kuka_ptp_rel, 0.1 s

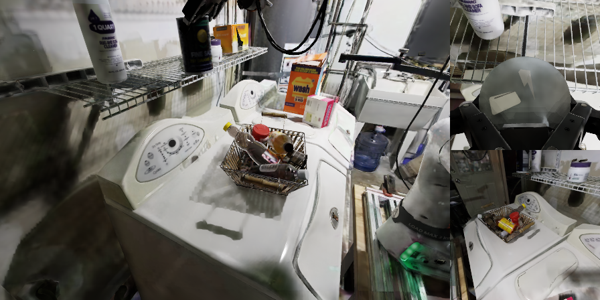R joints 4 -3 2 -99 -2 137 2, 698 69 445, 64 5 -76, 9 -100 2, 84. Camera 324 606 479, 37 -76 -53, -89 -45 3

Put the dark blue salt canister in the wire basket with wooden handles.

PTP_REL {A1 0.14, A2 -1.43, A3 0.04, A4 -1.91, A5 -0.01, A6 -0.15, A7 0.02}
GRIP(44.2)
